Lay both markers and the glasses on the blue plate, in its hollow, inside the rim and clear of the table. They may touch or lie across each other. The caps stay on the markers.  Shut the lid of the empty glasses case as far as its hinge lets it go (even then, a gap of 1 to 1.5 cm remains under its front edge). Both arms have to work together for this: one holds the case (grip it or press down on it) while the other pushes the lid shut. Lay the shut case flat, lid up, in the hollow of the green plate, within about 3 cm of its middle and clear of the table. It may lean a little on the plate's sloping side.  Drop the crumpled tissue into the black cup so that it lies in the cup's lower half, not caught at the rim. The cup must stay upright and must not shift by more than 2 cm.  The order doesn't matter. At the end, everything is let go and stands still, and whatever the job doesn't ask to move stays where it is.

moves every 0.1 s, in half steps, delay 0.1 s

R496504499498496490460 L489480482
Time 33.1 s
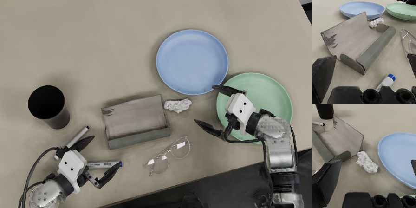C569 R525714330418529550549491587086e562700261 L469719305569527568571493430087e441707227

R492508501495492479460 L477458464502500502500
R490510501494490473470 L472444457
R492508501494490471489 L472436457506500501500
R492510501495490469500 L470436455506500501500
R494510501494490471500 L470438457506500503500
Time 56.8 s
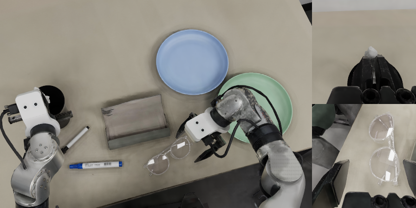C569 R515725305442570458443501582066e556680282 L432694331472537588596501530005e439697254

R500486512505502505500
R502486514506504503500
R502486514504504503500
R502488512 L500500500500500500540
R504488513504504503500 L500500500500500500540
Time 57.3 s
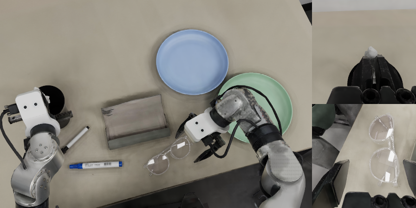C569 R515725305442570458442501582066e556680282 L432694331472537588596501530011e439697254

R502486512504502503500 L500500500500500500540
R502486512504502503500 L500500500500500500524
R502486512504504503500 L500500500500500500511
R502486514505504505500
R502486512505502505500
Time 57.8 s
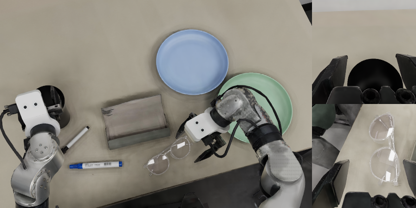C569 R515725305442570458442501582066e556680282 L432694331472537588596501530059e439697254

R502486514505504505500
R502486512504504503500
R500490512504504503500 L510496471
R499496510504504503500 L519492442
R498500512506502503500 L528488423
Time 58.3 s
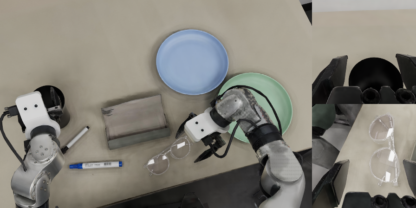C569 R515725305442570458442501582066e556680282 L433693329471537588595502530059e439698253

R499498510 L522488445
R501502508 L520504444496516501500
R499506508 L520522434490528502500
R499504508 L518520446492524501500
R499504508 L517522466492530501500
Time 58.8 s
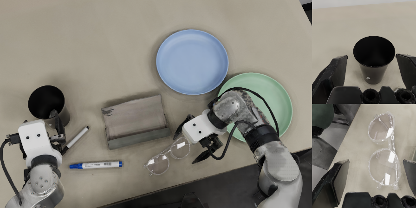C569 R513727304442570458442500581066e555681282 L437694315478540589597504522059e437701244

R499506508e493494505 L512534475490536501500e461480438
R497510506e489496506 L501548478486540502500e456470429
R495510507 L504544486488542500500
R495506509503502505500 L501546490486544500500
R496504512503502505500 L496548489486542500500
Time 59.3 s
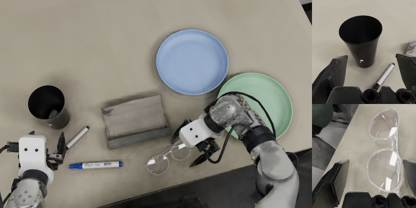C569 R512731303442570458441500581066e553682282 L439701310504548588600505492059e430697232

R500502512503504505500 L494548489486542502500
R504498513504504503500 L494550489488540502500
R504496513504504503500 L494550487486540502500
R502498510 L492552485486540502500
R502498510 L490548486486538502500
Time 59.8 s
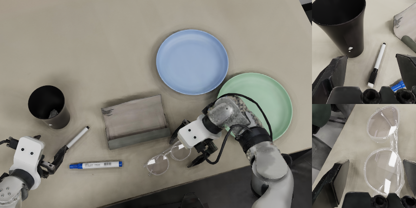C569 R511733303442570458441500581066e551683283 L439712307532556576591504459059e425690228

R504498511 L490540488490534502500
R504496511 L490534488491526503500
R504496511 L491522491494514501500
R504498511 L491518493494512501500
R504498511 L493514495496512501500
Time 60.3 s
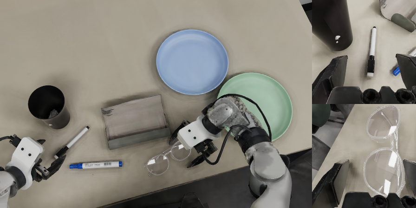C569 R511733303441569458441499581066e550684283 L439719305547562563579501439059e424688231

R505498509 L491516495496512501500
R505500509 L491518493494512501500
R505500509e495492505 L493518493494512501500
R507500509e495492505 L493516495496510501500
R507500507 L495510495
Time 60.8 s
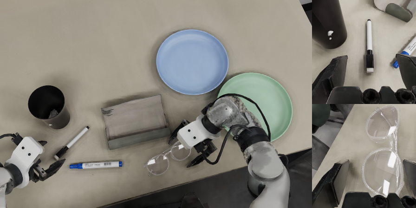C569 R511733303441569458441499580066e549684283 L439722305552565555573500431059e424688234

R507500507 L494504497
R507500507 L496500499
R509502509 L494500499
R509500509 L494498499
R509500509 L494498499
R507500507 L496498499
R507500507 L494498501
R507500507 L494498501
R509500509 L494498499
R509500509 L496498499
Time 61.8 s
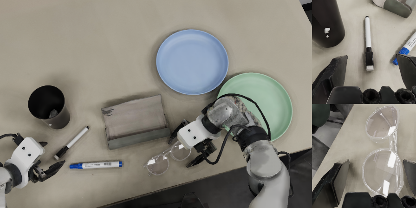C569 R511733303441569458441498581066e549683283 L438723304553565554571500430059e424688234

R509500509 L496498499
R507500507 L496498499
R507500507 L496498499
R509500509 L494500499
R509500509 L494500499
R509500509 L494500499
R507500507 L494500499
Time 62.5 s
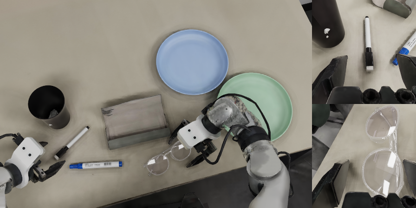C569 R511733303441569458441498581066e549683283 L438723304554565554571500429059e424688234

R507500507 L494498499
R507500507 L494498499
R509500509 L494500499
R509500509 L494500499
R509500509 L494500499
R507500509 L494500499
R509500509 L494500499
R507500507 L496498499
R507500507 L496498499
R507500507 L496498499
R509500509 L496498501
R509500509 L496498501
R509500509502504498494 L496498501500498498494
R509500509502504498494 L496496501500498498494
R507500509502504500487 L496496501500498498487
R507500509502504500487 L498496502500498498487
R507500509502504498487 L498496502500498498487
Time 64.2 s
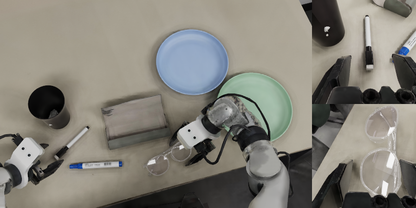C569 R511733303441569458441498581054e549683283 L438723304554565553571499430047e424688234

R509500507502504498487 L498498502500498500490
R509500507500504498487 L498498500500498500494
R509500509500506498487
R509500507500504498494 L498498500
R509500507500504498494 L496498499
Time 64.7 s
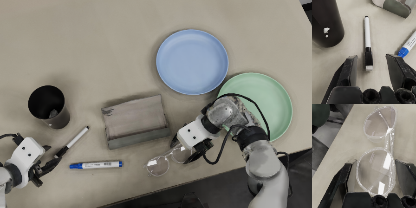C569 R511733304441569458441498580046e549683283 L438723304554565553571499430035e424688234

R509500507500504498494 L496498499
R509500507502506498504 L496498499
R509500507 L494498499
R509500507 L494498499
R511500510 L496498501
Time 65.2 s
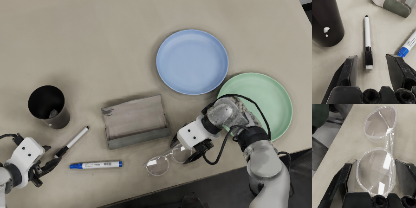C569 R510733304440569459441498581046e549683283 L438723304554566553571499430035e424688234

R511500510 L496498501
R509500507 L496498501
R509500507 L496498501
R509500507 L496498501
R511500508
R511500508
R509500507
R509500507
R509500507
R509500507
R509470507500508498500 L502500502
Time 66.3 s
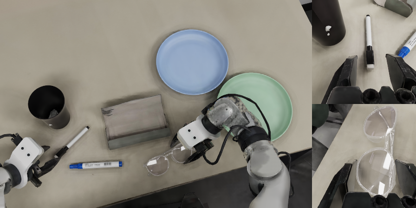C569 R511733304440569459442498581046e550682283 L438723304553566554572499430035e424688234

R509440509500514498500 L504504503
R501430506500512500500 L504504503
R491442509501524504500 L504508503
R492456515501538506500 L504510503
R495464519501546506500 L504512503
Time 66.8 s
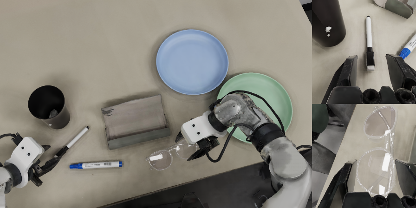C569 R513725305438571466452500588046e558674282 L438724305553565554572499430035e425688235

R493468521501546506500 L504512503500500500500
R493470523503546505500 L506512503
R494472525503548505500 L505512505
R496474526503548505500 L505512505
R496474526503548507500 L504512503500498500500
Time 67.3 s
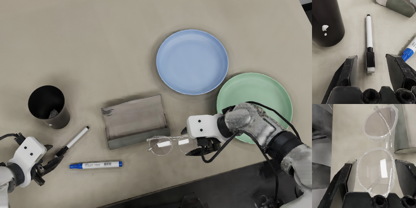C569 R514722308430571490486500599046e566668277 L439726305554565554572499431035e425689235

R498474526503548505500 L504512503
R498476526503548505500 L506512501
R498476528505548505500 L506514503
R498474528505550507500 L506514503
R500474528505550505500 L504514503
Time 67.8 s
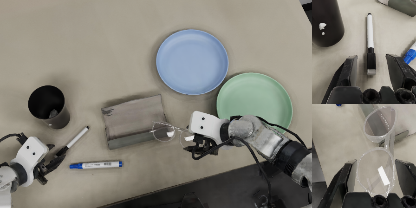C569 R515721311432571516522499598046e570665273 L439728306553564555573499432035e426691236

R500476526503550505500 L504512503
R502478527503548505500 L506512503
R502476529503548507500 L506512503
R504478529503550505500 L506510501
R505478531503550505500 L504508501
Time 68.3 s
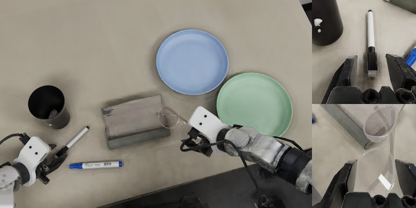C569 R516719315442571539555499584046e572664271 L440730307553564555573499432035e427692237

R505478531503550505500 L504506501
R505478531505550505500 L504508501
R503478531503550505500e497520504 L504506501
R505476533505550507500e495524507 L504506501
R506472541507550507500 L504506499
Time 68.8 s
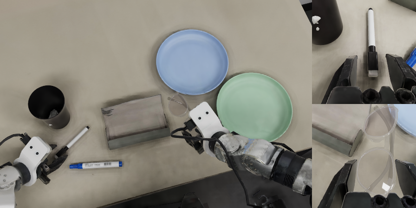C569 R518719319461572557581498558046e571665272 L440731307553564555573499432035e427692237

R507470546507550505500 L504506499
R510474552505550507500 L504506501
R517478559505552505500 L504508499
R519478578507544505500e475528520 L504508499
R523478592507536505500e470528522 L504506499
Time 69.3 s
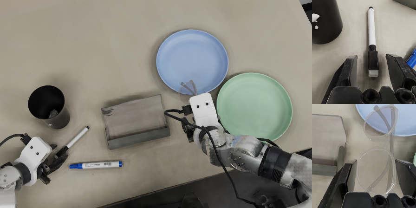C569 R519719326482572567596498528046e567670276 L440731307553564555573499432035e427692237

R528482599507530505500 L504508499
R527480579508522503500 L504506499
R523480578510520503500 L504506499
R522478586510522503500 L504506499
R526480599508524503500e445514528 L504506499
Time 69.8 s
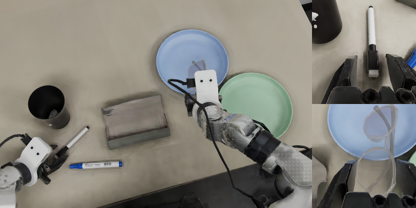C569 R523720341494572569599498511046e560675281 L440732307553564555573499432035e428693237

R527482577506522503500e457516520 L504504499
R530492567506520503500 L504506499
R529500561506518503500 L504506499
R520504558506516503500 L504506499
R525500552508516501500 L504506499
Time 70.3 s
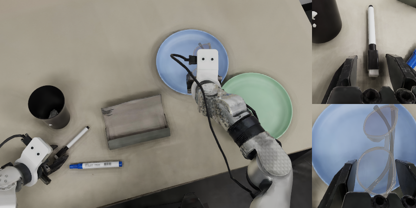C569 R525723354501572569600499499046e549678285 L440732307553564555573499432035e428693237

R523502536508512501500 L504506499
R517502525508506501500 L502504500
R510498518508504501500
R506500513506502501500
R506500513506502501500 L504502499
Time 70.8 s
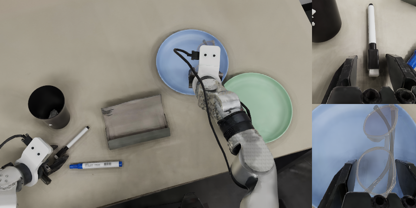C569 R527727358504572570600499495046e542678287 L440733307553565555573499432035e428693238

R506502511506502501500 L504502499
R506502511506502501500
R506498511506502501500
R504490513506502501500
R504488511506502501500
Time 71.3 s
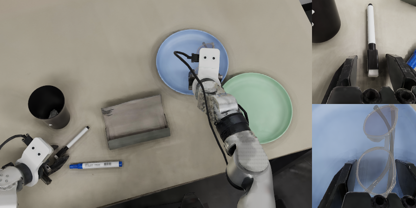C569 R528730358504572570600499495046e540680287 L440733307553565555573499431035e428693238

R502486510
R502484510506502501500
R504484511
R502484510
R502484510
R502484510
R502484510
R502484510
R502484510
R504484511
R504486511
R502486510
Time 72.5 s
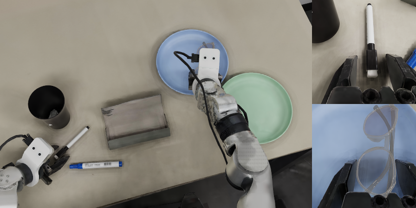C569 R528730358505571570600499494046e540680287 L441733307553565555573499431035e428693237

R503486509
R501488508
R499486508
R503488509
R501488508
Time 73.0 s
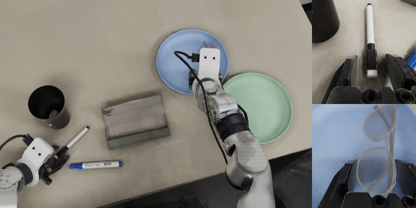C569 R528730358505571570600499494046e540680287 L441733307553565555573499431035e428693237

R501488508
R501488508
R501488508
R499488508
R499488508
